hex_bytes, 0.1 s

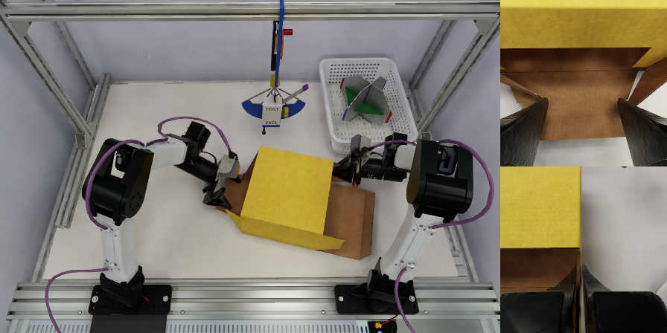R 224 884 515, -96 17 24, 25 2 97, 2. L -53 912 459, 83 51 -24, -26 -4 -97, 83. Camera 954, -1 86 51, 100 1 0

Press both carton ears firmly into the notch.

800800800800800800FFF7EF805802800800800010
